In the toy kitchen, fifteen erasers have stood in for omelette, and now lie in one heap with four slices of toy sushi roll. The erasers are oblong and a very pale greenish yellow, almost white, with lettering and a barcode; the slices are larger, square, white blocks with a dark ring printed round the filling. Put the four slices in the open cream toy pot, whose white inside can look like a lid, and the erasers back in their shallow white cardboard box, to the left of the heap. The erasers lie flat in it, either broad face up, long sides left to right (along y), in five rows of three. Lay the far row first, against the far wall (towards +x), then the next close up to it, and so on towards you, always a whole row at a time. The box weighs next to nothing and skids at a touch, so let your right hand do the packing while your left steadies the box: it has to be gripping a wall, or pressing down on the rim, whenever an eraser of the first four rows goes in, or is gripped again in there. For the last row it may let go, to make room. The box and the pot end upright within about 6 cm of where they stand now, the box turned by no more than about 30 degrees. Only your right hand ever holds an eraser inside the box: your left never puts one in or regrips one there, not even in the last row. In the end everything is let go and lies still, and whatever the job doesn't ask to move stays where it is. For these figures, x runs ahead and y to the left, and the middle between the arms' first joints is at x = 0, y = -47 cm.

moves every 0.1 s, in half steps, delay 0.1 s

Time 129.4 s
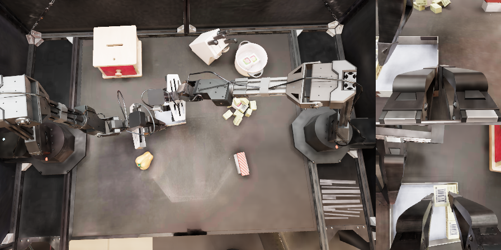C577 R475713320438578507484478596019 L481718302590542513485501599001

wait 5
R500504504498502500490
R498510508498504498490
R498514508
R502520506
R504524506498502496490
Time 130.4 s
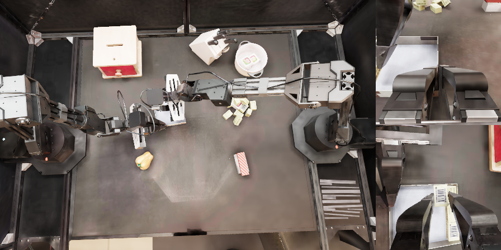C577 R475713321438578507485479597019 L481718302590542513485501599001

R502524506
R504524506498502496490
R502518506
R504518506500502496490
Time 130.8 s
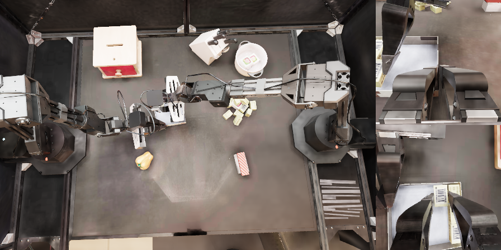C577 R475717320440580507485480597019 L481718302590542513485501599001

R502518508
R502516506
R502512504
R502506504
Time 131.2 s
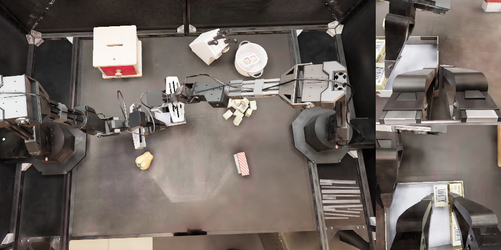C577 R475719321441580507485480597019 L481718302590542513485501599001

R502504504
R502504504
R502504504
R502504504
R502502504
R502502504
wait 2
R498500506
R496500510
R493500512
